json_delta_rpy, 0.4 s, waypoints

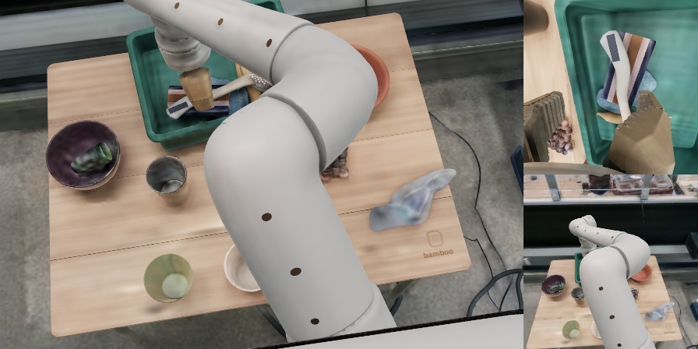R 730 61 131, -15 -10 -98, 98 10 -16, 109. Camera 154 18 1082, 36 -5 -93, -14 -99 0

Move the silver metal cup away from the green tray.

{"arm": {"position": {"x": -132.8, "y": 72.5, "z": -16.0}, "rotation": {"roll": 4.1, "pitch": 0.7, "yaw": -6.2}}}
